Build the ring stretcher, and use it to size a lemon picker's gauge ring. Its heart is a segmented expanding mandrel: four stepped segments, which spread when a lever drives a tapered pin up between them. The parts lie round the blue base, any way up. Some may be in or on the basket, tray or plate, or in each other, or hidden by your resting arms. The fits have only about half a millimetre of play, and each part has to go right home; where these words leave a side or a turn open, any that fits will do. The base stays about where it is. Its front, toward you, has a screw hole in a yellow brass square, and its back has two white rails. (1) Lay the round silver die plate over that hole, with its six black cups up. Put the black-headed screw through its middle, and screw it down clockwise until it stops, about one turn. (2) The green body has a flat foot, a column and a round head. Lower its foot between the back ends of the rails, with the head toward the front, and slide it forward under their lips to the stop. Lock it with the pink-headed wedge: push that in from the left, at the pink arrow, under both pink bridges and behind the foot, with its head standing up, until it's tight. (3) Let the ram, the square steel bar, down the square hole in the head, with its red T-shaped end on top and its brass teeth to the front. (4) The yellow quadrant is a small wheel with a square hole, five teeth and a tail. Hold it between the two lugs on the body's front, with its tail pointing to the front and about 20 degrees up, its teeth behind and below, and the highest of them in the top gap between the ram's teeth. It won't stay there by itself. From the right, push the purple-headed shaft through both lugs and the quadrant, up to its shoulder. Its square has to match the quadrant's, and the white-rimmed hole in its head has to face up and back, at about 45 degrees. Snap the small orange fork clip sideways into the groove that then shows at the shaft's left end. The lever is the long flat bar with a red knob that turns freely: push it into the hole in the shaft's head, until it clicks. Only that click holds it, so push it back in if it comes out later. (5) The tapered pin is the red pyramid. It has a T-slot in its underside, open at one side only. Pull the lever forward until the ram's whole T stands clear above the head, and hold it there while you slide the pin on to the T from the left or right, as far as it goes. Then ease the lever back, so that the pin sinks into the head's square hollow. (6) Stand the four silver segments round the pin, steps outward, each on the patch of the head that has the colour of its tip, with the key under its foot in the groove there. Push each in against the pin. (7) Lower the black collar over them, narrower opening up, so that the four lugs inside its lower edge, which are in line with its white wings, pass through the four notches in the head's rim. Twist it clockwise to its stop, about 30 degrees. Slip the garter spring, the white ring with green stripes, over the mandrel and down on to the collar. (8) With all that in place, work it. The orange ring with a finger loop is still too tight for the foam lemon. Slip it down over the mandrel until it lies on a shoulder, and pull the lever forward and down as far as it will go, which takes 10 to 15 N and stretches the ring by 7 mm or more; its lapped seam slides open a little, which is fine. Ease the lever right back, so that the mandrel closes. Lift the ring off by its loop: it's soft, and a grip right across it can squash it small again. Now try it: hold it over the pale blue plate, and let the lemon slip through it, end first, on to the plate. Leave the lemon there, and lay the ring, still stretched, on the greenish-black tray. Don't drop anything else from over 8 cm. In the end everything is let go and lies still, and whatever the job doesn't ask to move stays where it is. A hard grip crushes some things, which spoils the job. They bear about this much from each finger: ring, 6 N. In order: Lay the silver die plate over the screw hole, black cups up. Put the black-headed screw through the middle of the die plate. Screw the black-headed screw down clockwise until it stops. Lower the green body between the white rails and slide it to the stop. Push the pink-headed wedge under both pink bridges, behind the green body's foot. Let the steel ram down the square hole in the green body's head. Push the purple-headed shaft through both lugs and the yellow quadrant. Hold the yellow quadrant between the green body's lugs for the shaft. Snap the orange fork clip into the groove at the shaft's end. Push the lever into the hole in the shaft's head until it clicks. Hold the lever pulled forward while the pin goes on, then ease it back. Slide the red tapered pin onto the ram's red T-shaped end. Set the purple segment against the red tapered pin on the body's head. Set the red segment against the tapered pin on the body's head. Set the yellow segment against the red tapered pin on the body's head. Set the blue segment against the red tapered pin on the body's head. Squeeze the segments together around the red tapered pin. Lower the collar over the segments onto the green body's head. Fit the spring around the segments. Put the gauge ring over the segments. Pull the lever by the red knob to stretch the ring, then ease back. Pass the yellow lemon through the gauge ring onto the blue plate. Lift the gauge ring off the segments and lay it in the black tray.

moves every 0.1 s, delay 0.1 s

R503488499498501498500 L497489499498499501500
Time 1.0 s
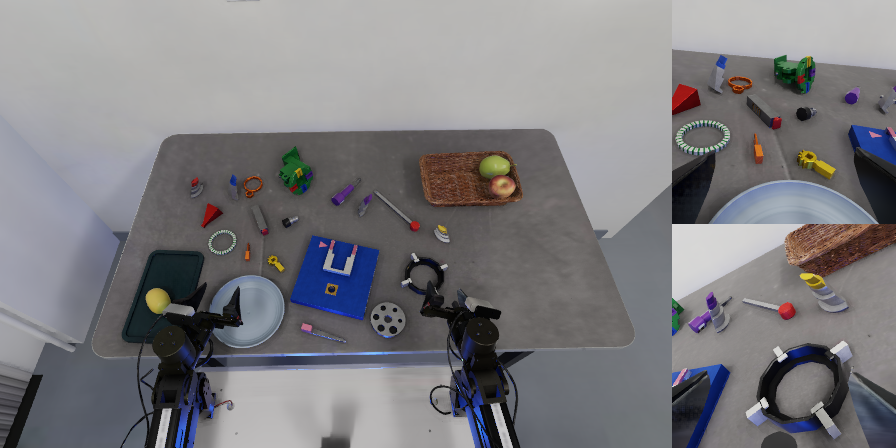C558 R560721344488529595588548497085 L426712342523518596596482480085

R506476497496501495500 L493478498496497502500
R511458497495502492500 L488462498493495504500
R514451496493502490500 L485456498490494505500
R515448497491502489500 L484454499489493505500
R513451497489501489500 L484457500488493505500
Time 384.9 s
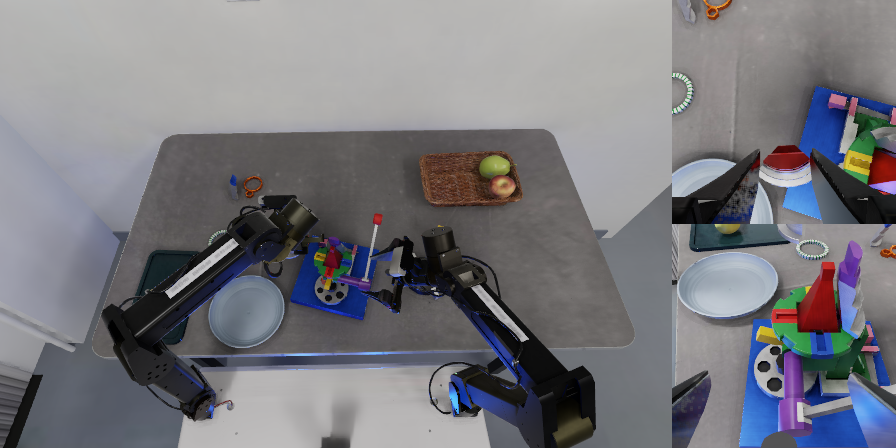C558 R512703343418552522526501597084 L466688360495582556600504504030

L532500494499511499490
L533500494499511498490
L531499495499510498490
L528499497500509499490
L524498498500508499490
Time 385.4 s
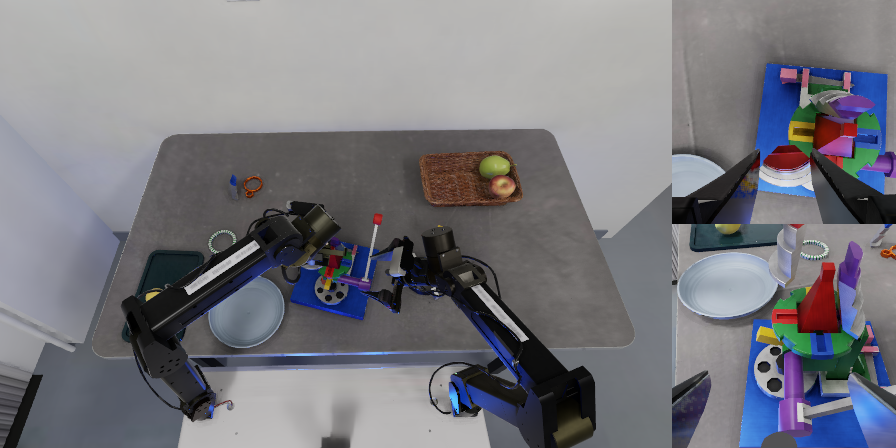C558 R512703343417552522526500597084 L480691355505586550599502486030

L514496500502505499490
L510498501502503499490
L510499503503503499490
L511500503503503498490
L511499503503502498490
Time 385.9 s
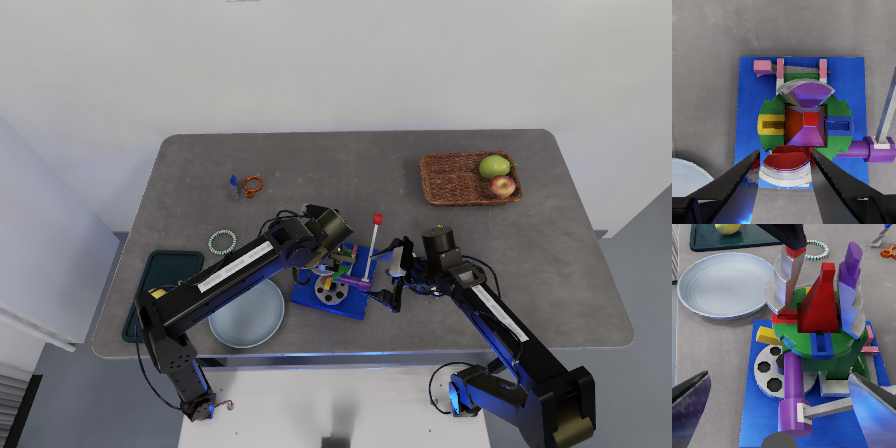C558 R512703343417552522526500597084 L486693353508588546598502478030

L510499504503502498490
L510499504503502498490
L507498505503501498490
L505500506503500499490
L503499506504500499490
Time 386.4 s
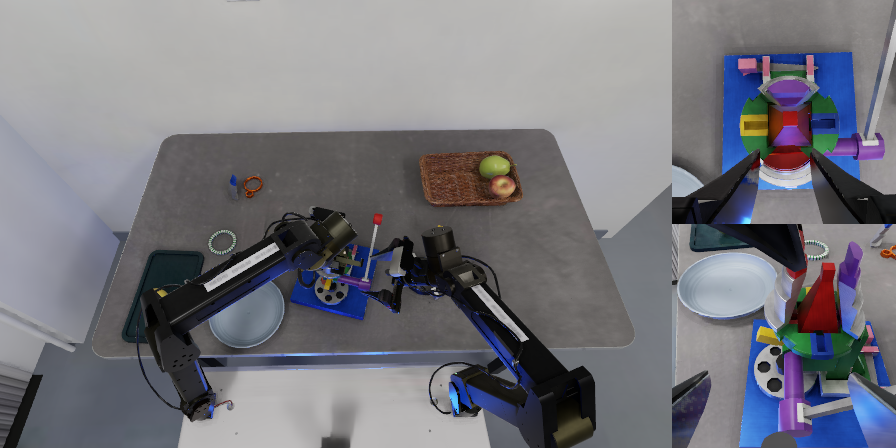C558 R512703343417552522526500597084 L489696353511589545597501475030

L503496506504500498490
L503495506504499498490
L503495505504499498490
L503495505503499499490
L502495505503499499490
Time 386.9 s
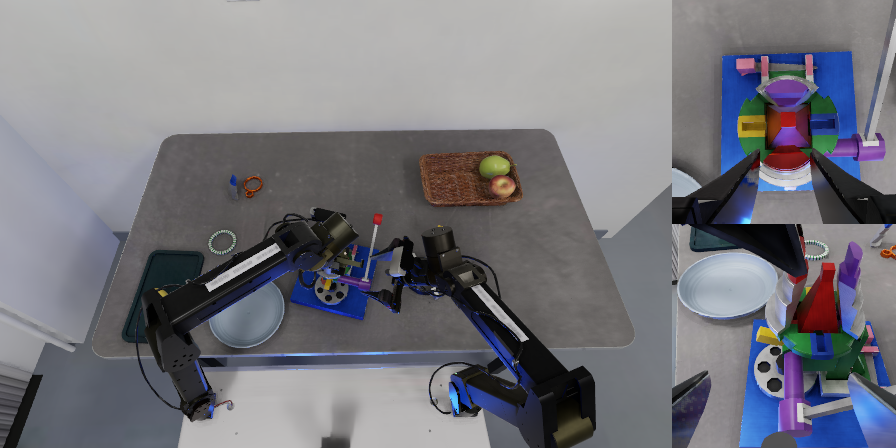C558 R512703343417552522526500597084 L490696353511589545597501474030

L502495505503499499490
L502495504504499499490
L502495504504499499490
L501495505504499499490
L501495505503499498490
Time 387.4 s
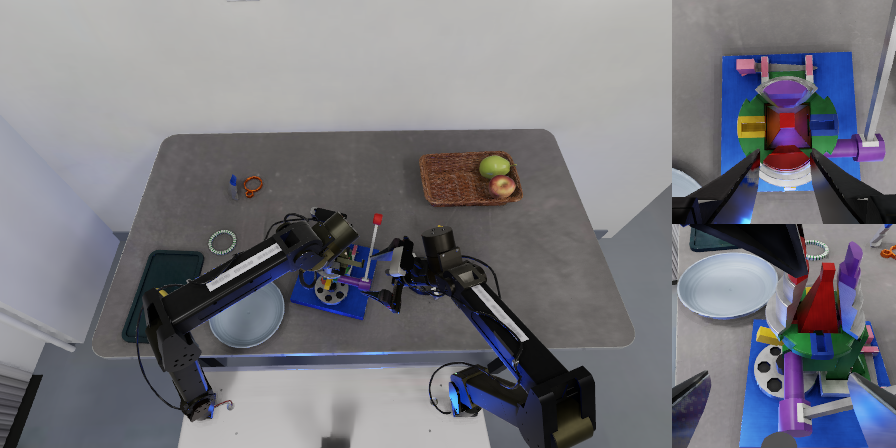C558 R512703343417552522526500597084 L490696353511589545597502474030

L501495505503499498490
L502495505503499499490
L502495504503500499490
L502495504503500499490
L502495504503499498490
L502495504503499498490
L502495504503499498490
L502495504503500498490
L502495504503500498490
L502495504503499498490
L502495504503499499490
L502495504503499499490
L502495505503500499490
L502495505503499499490
L502494505505499498490
L503493507506499497490
L503493508507499497490
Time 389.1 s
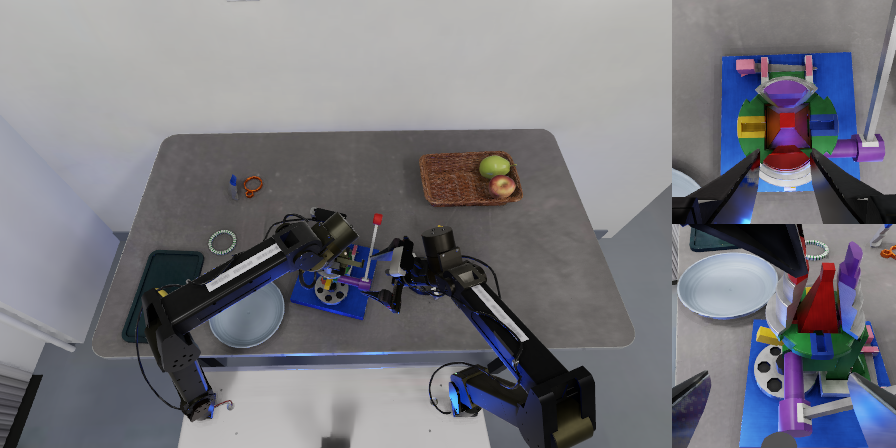C558 R512703343417552522526500597084 L490696353511588546597501474030

L503493508507499497490
L502493507506499498490
L502493506505499498490
L502492506505499498490
L502492506505499498490
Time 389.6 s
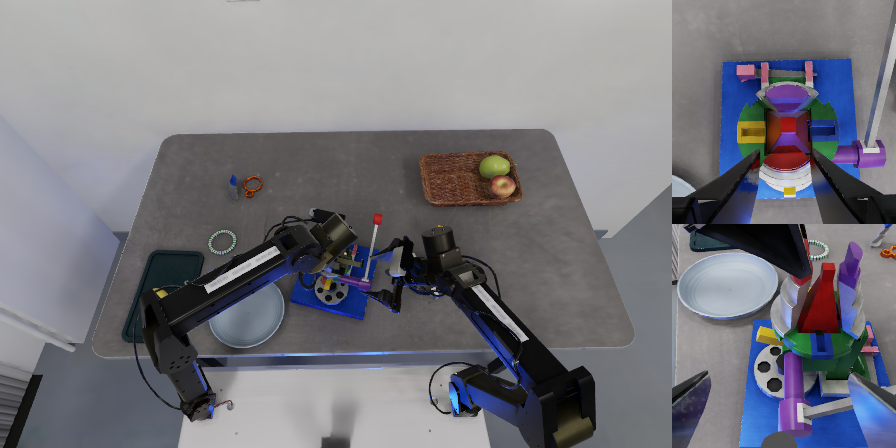C558 R512703343417552522526500597084 L490697354512587548597501475030

L502491506504499498490
L502491506504499498490
L502491505504499498490
L502492505504500498490
L502492505504500498490
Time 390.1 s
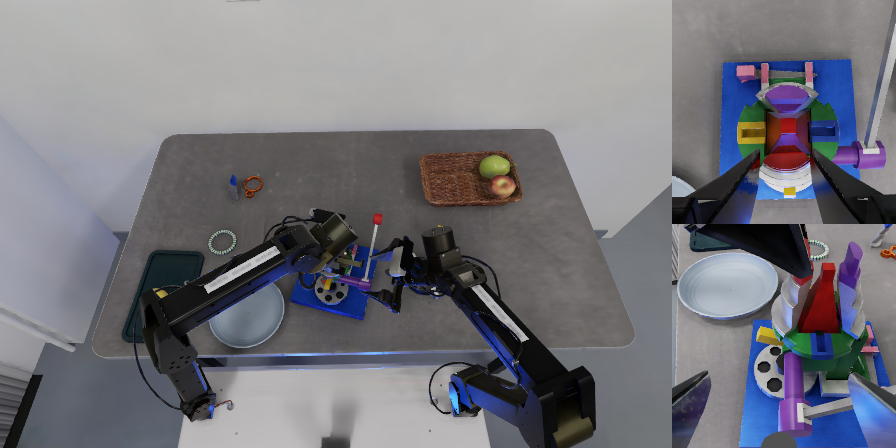C558 R512703343417552522526500597084 L490697354512587548597501475030

L502492505504499498490
L503492505504499498490
L502492505504499498490
L502492505504499498490
L502492505504499498490
L502492505504499498490
L502492505504499498490
L502492505504499498490
L501492505504499498490
L501494504503499499490
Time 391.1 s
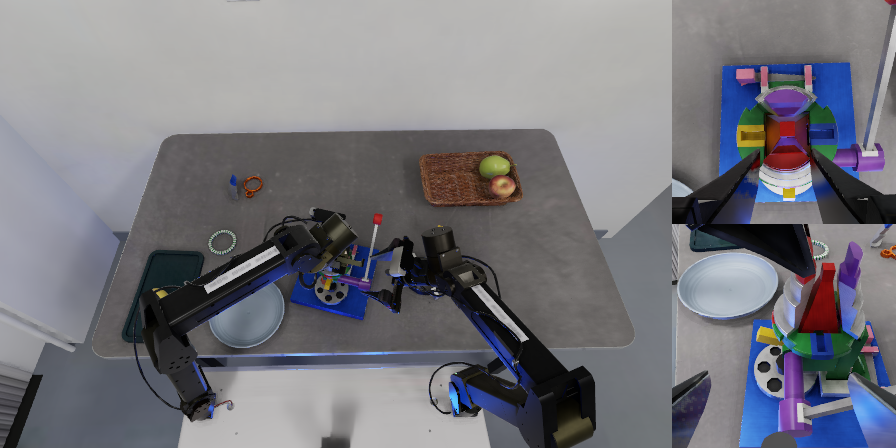C558 R512703343417552522526500597084 L490696355512586549597500475030

L500497502
L500498501
hold
hold
hold
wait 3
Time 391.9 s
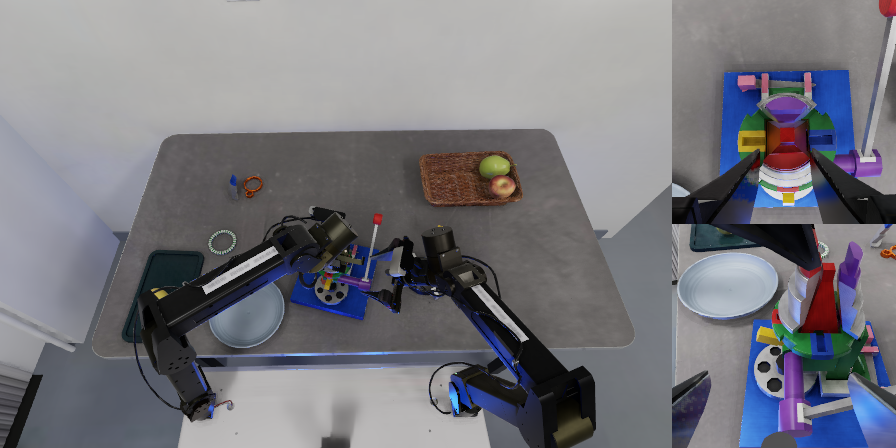C558 R512703343417552522526500597084 L490695355513585551597500475030

hold
L499501500
L499502499
L499502499
L499501499
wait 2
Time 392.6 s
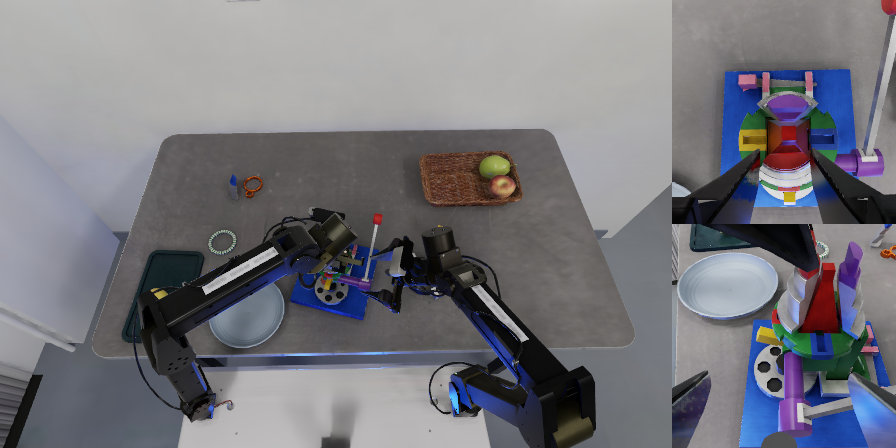C558 R512703343417552522526500597084 L490695355512585551597501476030

hold
hold
L500502500499501500490
L501504500
L501506498499501501490
L502507497
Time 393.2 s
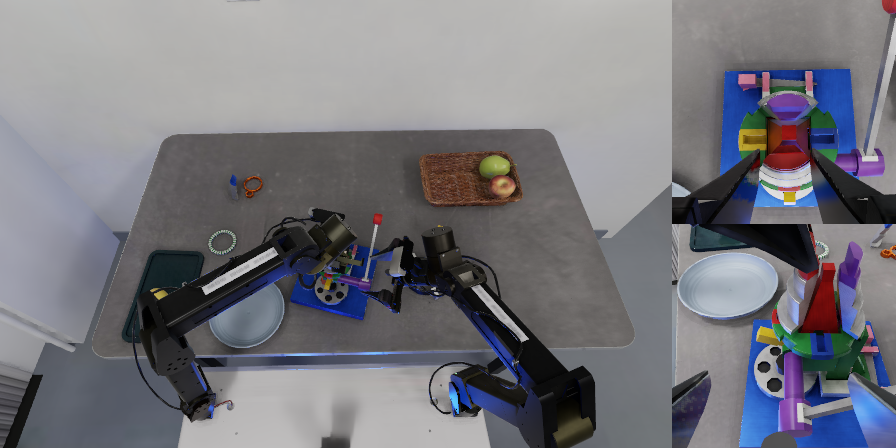C558 R512703343417552522526500597084 L490696355512585551597501476030

L501506497498501501490
L500504497
L500504498
L500503498
L500502498
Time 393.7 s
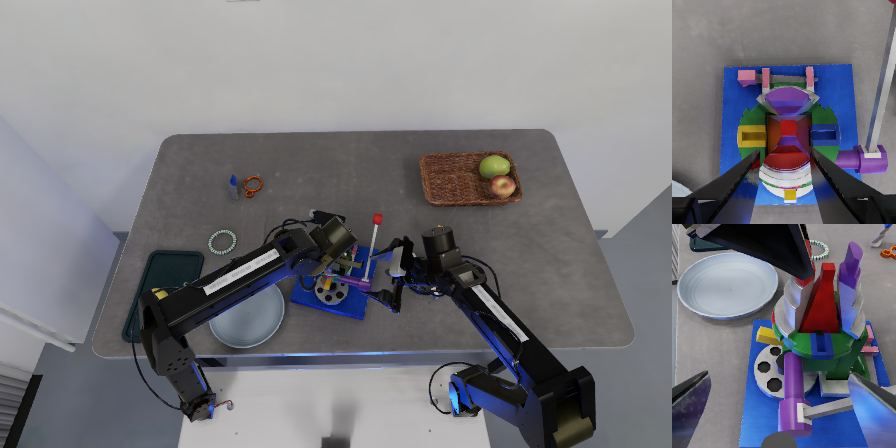C558 R512703343417552522526500597084 L490697354512585551597501475030

L500503498
L500502499
L501503499
L501502498
L501502498
L500502498
L500503499
L500503499
L501502498
L501502498
L500503499
L500503498
L501502498
L501502498
L500503499
L500503499
L501503498
L501502498
L500502499
L500503499
L501503498
L501503498
L501503500
L502503502498501500490
L503503503
L504503502497502500490
L503503501497502500490
L503503500
L502503499
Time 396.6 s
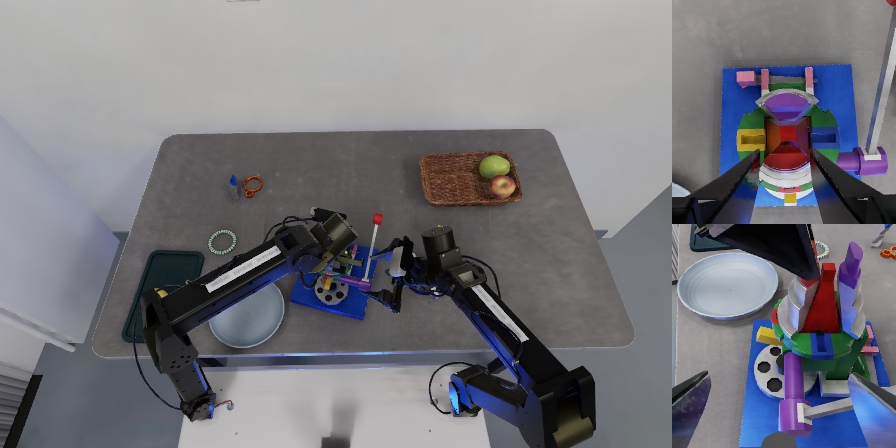C558 R512703343417552522526500597084 L490697355512586549597501474030

L502503499
L502503499
L502503499
L502503499
L503503499
L502502500
L502502500
L501502500
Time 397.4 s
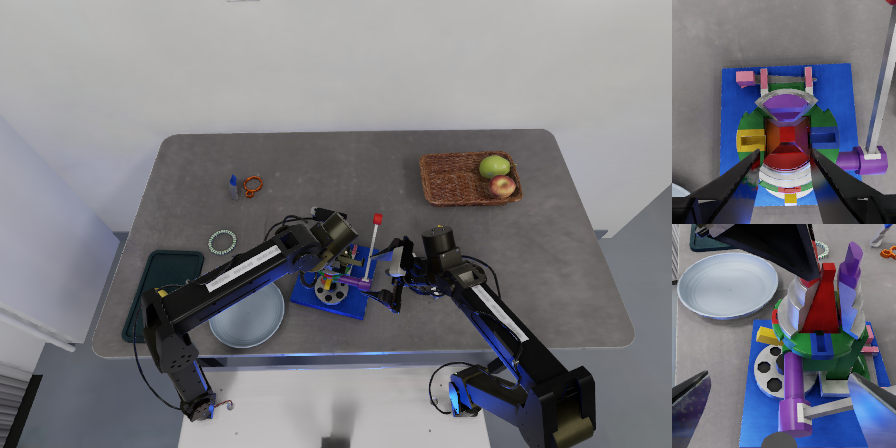C558 R512703343417552522526500597084 L490697355512586549596501473030

L501502500
L501502500
L502502499
L502502499
L501502500
L501502500
L501502499
L502502499
L502502500
L501502500
L501502499
L502502499
L501502500
L501502499
L501500500
L500498501501500500490
L500498500501500500524
L501499500500500500524
L500499500500500500521
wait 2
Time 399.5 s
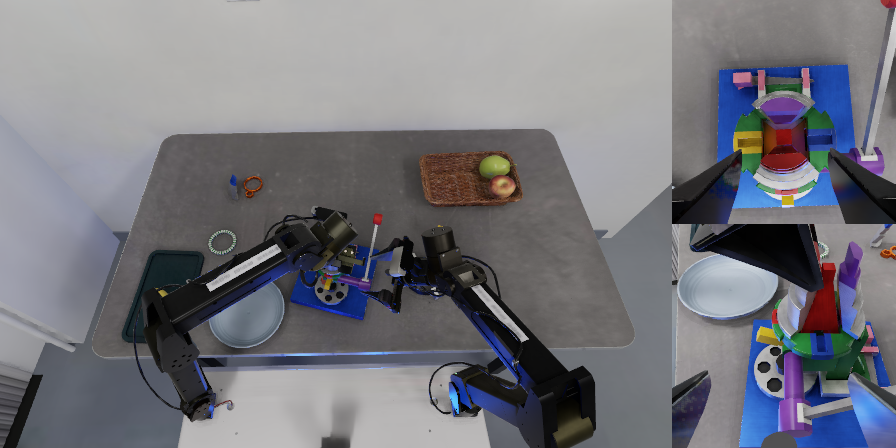C558 R512703343417552522526500597084 L491697356513586549596500473053

hold
hold
hold
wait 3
L499493497
L499486495
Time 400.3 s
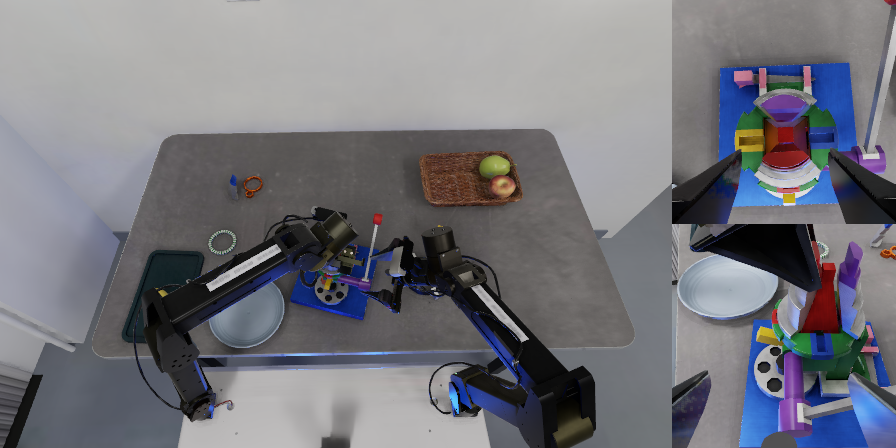C558 R512703343417552522526500597084 L491697355513587548596501473053

L497478491
L496474488
L495480490
L496488493
L497496497
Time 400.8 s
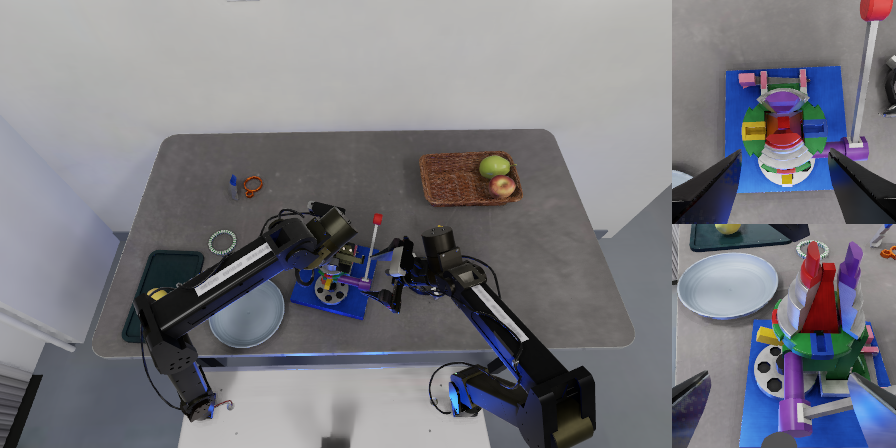C558 R512703343417552522526500597084 L490687352513586549596501473053

L499499499
hold
hold
hold
R504501502497504499492
R508502503495507498492
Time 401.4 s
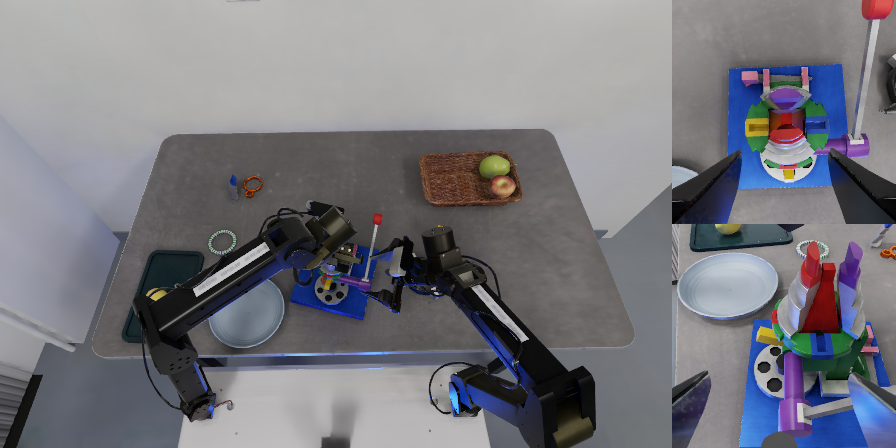C558 R512703343418552522526501596083 L489686351513586549596501473053

R514503505491512496481
R518504506488515495485
R521505505487517495478
R522506504486518495485
R523505503487519495487
